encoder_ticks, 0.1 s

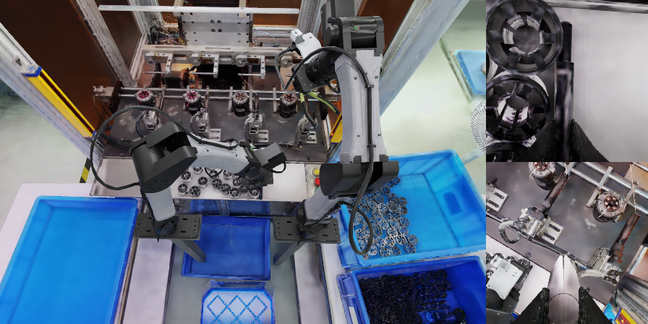R joints 5 88 116 -92 -11 -23, 300 -162 344, 40 23 -89, 49 -87 -1, 21. L joints -63 100 53 -26 -6 -64, 168 -78 18, 21 -21 -96, -1 -98 21, 10. Camera -199 -24 856, 46 1 -89, 3 -100 0
2101,3050,3363,998,1921,1791,21,1329,3187,2646,1752,1980,1320,10

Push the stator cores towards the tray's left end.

2101,3050,3363,998,1921,1791,0,1387,3088,2558,1714,1983,1379,0
